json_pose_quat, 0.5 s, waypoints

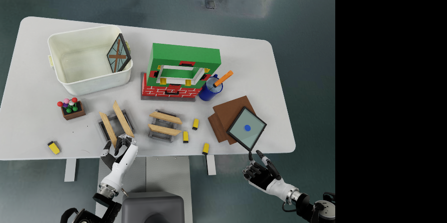R 281 -273 104, 100 9 -1, -1 -2 -100, 37, tips -65 118 176, -73 175 192, -67 123 143, -86 121 132, -107 126 124. L 309 207 77, 68 40 -61, 46 -89 -7, 31, tips 31 112 191, 33 179 200, 40 128 150, 61 130 141, 82 136 135. Camera 195 170 748, 31 -19 -93, 0 -98 20
{"right": {"position": [0.281, -0.273, 0.104], "rotation": [0.515, -0.531, 0.475, -0.477], "gripper": 0.037, "thumb": [-0.065, 0.118, 0.176], "index": [-0.073, 0.175, 0.192], "middle": [-0.067, 0.123, 0.143], "ring": [-0.086, 0.121, 0.132], "little": [-0.107, 0.126, 0.124]}, "left": {"position": [0.309, 0.207, 0.077], "rotation": [0.137, -0.875, -0.196, -0.420], "gripper": 0.031, "thumb": [0.031, 0.112, 0.191], "index": [0.033, 0.179, 0.200], "middle": [0.040, 0.128, 0.150], "ring": [0.061, 0.130, 0.141], "little": [0.082, 0.136, 0.135]}}

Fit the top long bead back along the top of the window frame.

{"right": {"position": [0.281, -0.273, 0.103], "gripper": 0.041, "thumb": [-0.065, 0.119, 0.176], "index": [-0.073, 0.174, 0.192]}, "left": {"position": [0.323, 0.218, 0.047], "rotation": [0.132, -0.877, -0.194, -0.420], "gripper": 0.036, "thumb": [0.031, 0.113, 0.191]}}
